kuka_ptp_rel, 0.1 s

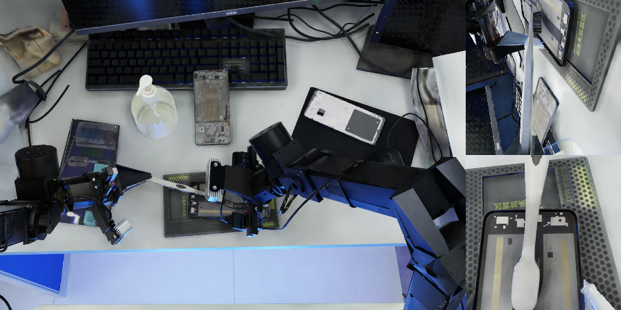R joints 36 106 54 -10 -30 -47, 270 -6 17, 1 64 -77, 100 -3 -1, 74. L joints -2 89 25 23 59 139, 292 144 80, 34 -87 -36, 1 38 -92, 7. Camera -2 -4 866, 39 -2 -92, -1 -100 1

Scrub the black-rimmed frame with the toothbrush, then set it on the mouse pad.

R: PTP_REL {A1 0.04, A2 0.09, A3 0.10, A4 0.00, A5 0.02, A6 0.08}
R: GRIP(33.3)
L: PTP_REL {A1 -4.27, A2 0.37, A3 1.23, A4 1.26, A5 -3.11, A6 -0.01}
L: GRIP(0.2)
